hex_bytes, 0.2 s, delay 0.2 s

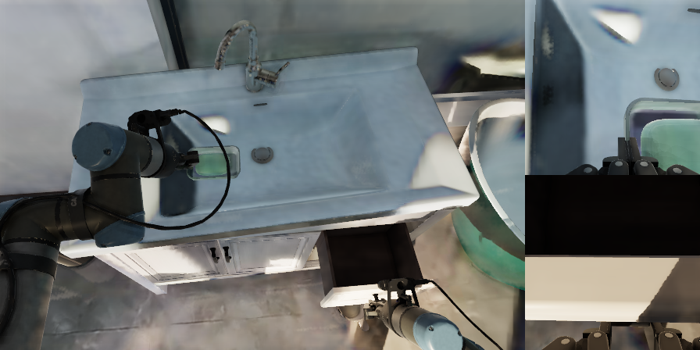R 332 1001 133, -4 94 34, 99 0 10, 32. L -175 702 408, 25 87 42, 95 -30 5, 3. Camera 762, 1 88 48, 100 -1 0

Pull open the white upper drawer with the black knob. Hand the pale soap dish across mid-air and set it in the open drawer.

8007FC7C980780180174C64BA3380D8098167EBFEF
